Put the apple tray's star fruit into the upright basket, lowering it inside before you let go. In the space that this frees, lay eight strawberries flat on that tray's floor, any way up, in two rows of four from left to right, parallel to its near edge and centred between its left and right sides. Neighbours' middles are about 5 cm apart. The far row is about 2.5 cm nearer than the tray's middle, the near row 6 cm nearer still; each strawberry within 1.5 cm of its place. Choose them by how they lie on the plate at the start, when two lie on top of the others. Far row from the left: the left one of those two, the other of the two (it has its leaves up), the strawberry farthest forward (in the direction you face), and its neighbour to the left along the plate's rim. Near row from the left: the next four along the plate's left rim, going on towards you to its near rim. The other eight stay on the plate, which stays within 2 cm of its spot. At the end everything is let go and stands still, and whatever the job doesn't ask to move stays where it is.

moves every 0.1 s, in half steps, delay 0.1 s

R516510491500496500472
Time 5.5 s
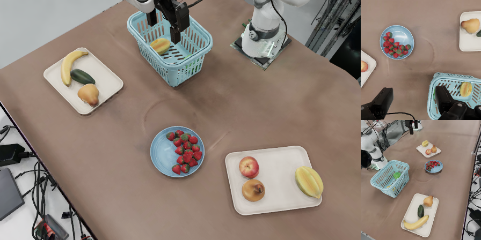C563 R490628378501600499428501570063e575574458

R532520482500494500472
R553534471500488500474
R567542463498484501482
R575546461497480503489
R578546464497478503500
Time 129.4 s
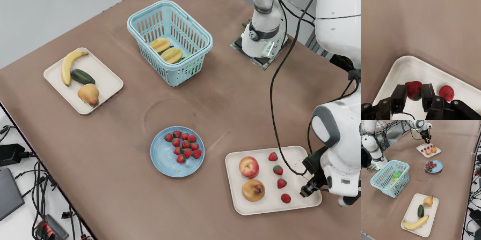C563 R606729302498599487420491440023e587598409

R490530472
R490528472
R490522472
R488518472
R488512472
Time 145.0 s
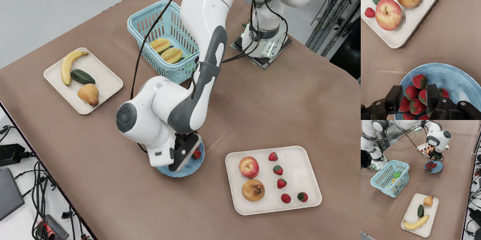C563 R510721335545588510442538428039e540609418

R498506501
R497506499
R497506499
R497506499
R497506499
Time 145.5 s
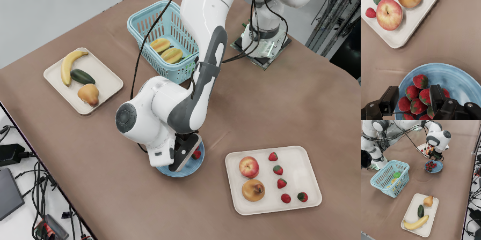C563 R511721335546588511442539428047e540609418

R496504500
hold
hold
hold
hold
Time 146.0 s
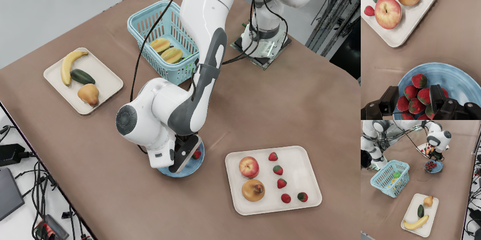C563 R510722335545589512442539428047e540610417

hold
hold
R503500497504490509489
R507502491507478517489
R511502485512468523491
R515502478513464525500
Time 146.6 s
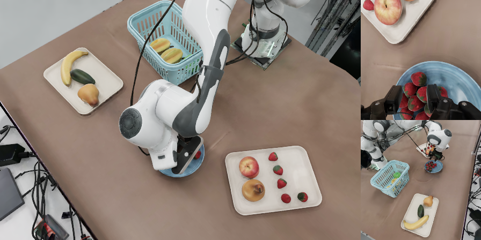C563 R510722335540590516445538425037e541610416

R513514484514468522500
R508528492512474519500
R504542505509484511500
R501546513504492505500
R497542514
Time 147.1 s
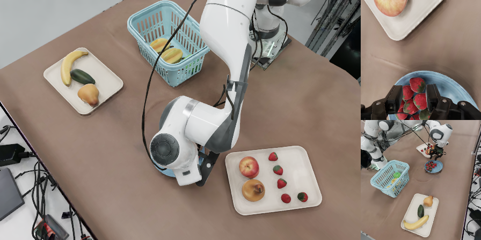C563 R514725333524592530456538419036e546612410

R494536511
R496532511
R499528509
R501524508
R502524510
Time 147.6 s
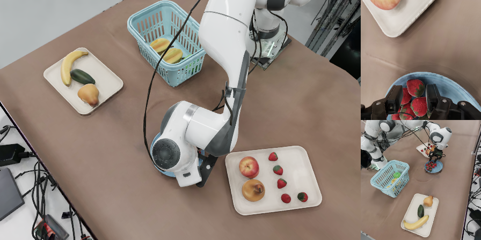C563 R514731334524592531456539419036e546615409

R502524510
R502522510
R501518508
R499512507
R498510505
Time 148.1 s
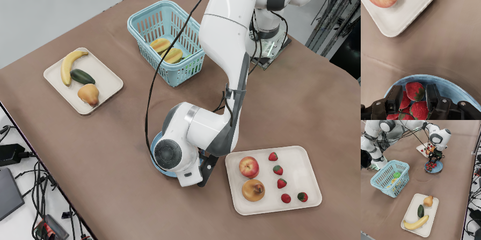C563 R515733335524592531456539419036e546615409

R497508503
R498504505
R502502506
R504498505
R506498504
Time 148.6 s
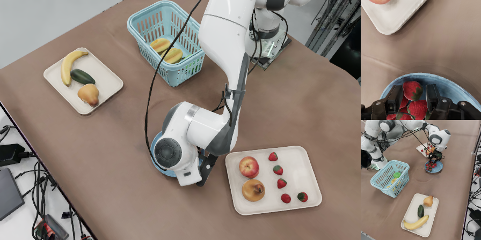C563 R514735335523593530455538419036e546614409

R506496504
R505496502
R503496501
R501496497
R500496496
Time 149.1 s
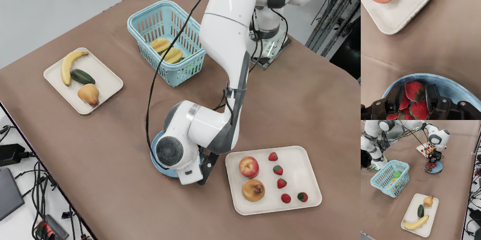C563 R515735336523593530456538419036e546613410

R500496496
R500498496
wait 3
R501498497499502498464
R501498497500502500464
R499500498500502500466
R499500498500500500473
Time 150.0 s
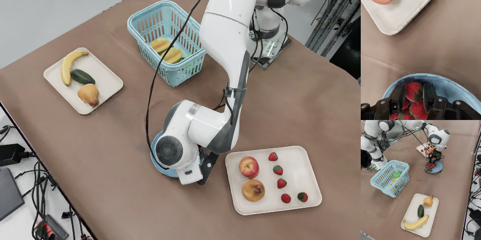C563 R515734336523593530456537418026e546613410

R499500498500500500475
R499500498500500500476
R499500498500500500476
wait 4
R500494500
R497488499
R495474498
R493462499
R496452500
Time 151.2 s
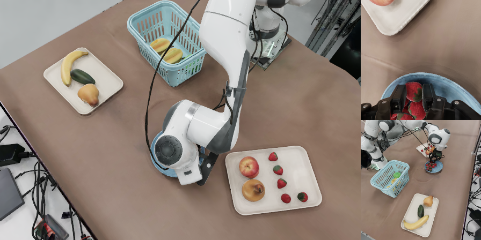C563 R514733335523593529455537418024e546613410

R496446502
R500460504
R502474506
R503488507
R503496507
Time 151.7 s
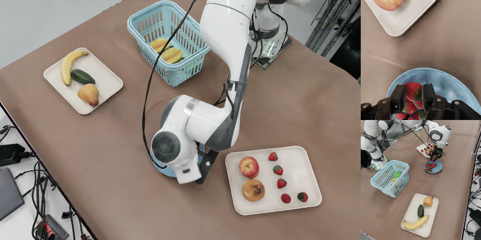C563 R513726334523593529455536418024e547611411

R503496507
R503496507
R502496506
R502498504
hold
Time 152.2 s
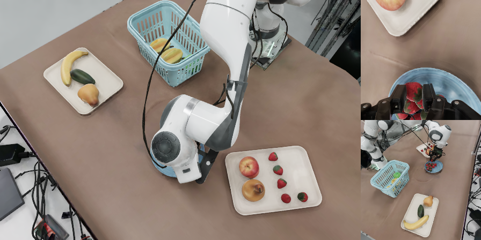C563 R513726335523593530455537419024e547611411

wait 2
R515484496501506502490
R531470491500514504490
R553456486500526511490
R569450488502536514490
R580450490502542519490
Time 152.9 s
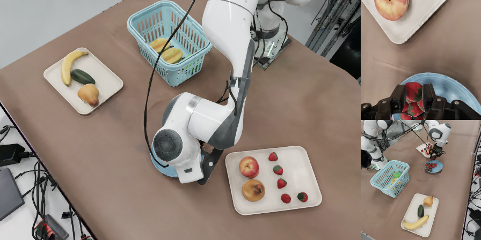C563 R517722332525593527450537421024e548609412

R585456490501544522490
R585466490501546522490
R586472492500548520490
R583478491498548520490
R583484491498548520490
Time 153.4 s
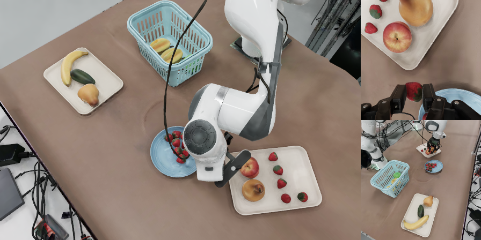C563 R533712328523595522429532437024e557599415

R585488490497548519490
R585490490497550519490
R584494488496550517490
R584496488496550517490
R585500485496550517490
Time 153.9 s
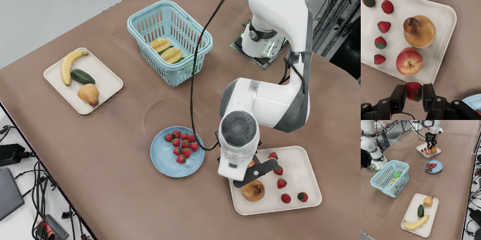C563 R550709324521597516412525460024e565593419

R585502485496550515490
R585508485496550515490
R585510485495550513490
R583514486494550511490
R582518484494552511490
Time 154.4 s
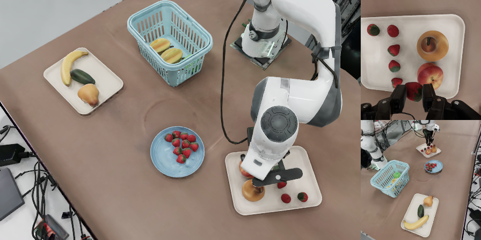C563 R567709320518598509403519486024e572589420

R582522484494552511490
R582526484493552509490
R582530484493550509490
R580534483492550508490
R576540485492550508490
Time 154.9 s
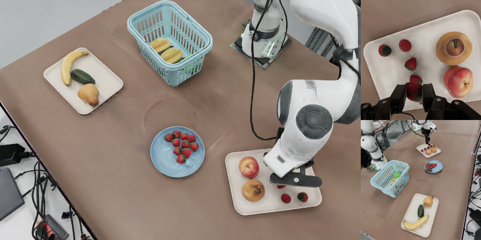C563 R583713316515599502402514515024e577588420

R573544482492550508490
R566556482492550508490
R558562482493548505490
R535554485494536507490
R522556486496532506490
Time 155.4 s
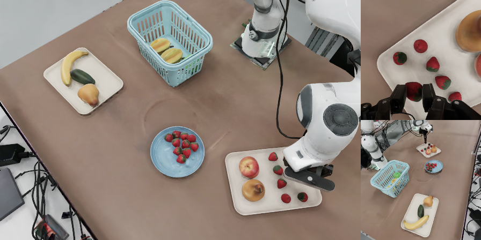C563 R599719313513599495410514541024e583589418

R512554486496528506490
R508554488494526507490
R508552488494522507490
R503540492496516506490
R499534494496510506490
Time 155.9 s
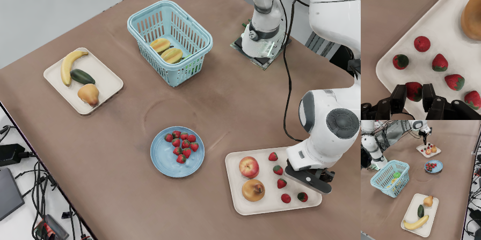C563 R603727312512599492417514554024e585592415

R495530493496506506490
R493532494496506506490
R494534496496506506490
R496536495496504506490
R496536495498504505490
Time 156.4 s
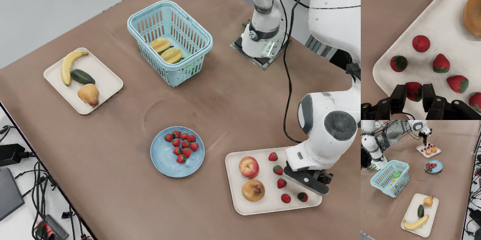C563 R603730311512599491418515556024e585594413

R496530495498504505490
R496522495498504505490
R495516493496504506490
R495514493496504506490
R495514493496504506490
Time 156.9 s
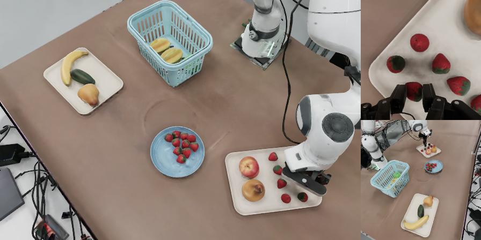C563 R603733312512599491419515556024e585595412

R496514495498504505490
R497514497498502505490
R497510499
R497506499
hold
